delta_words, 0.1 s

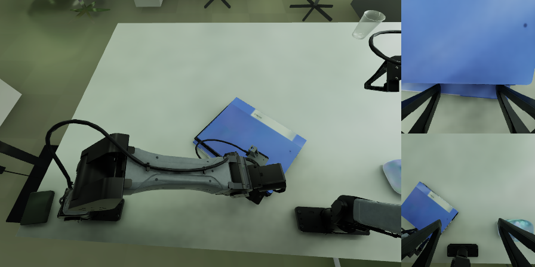R 432 308 285, 1 89 46, 100 0 -2, 98. L 128 587 135, 26 93 25, 80 -6 -60, 98. Camera 618, -2 88 47, 100 2 0

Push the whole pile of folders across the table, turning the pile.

L left 20 down 14 away 3 ccw 1 tipleft 5
